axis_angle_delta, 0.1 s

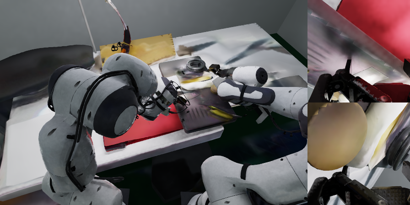R 684 -309 146, 64 35 -68, 36 65 67, 88. L 509 -104 117, 24 -48 -85, 56 78 -28, 88. Camera -103 -2 957, 58 3 -81, 5 -100 0

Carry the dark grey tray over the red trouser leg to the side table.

right position: 1.6 -3.2 0.0; rotation: 0.75 0.24 0.61 2.5
left position: 2.3 -6.9 0.8; rotation: -0.44 -0.68 -0.58 1.0
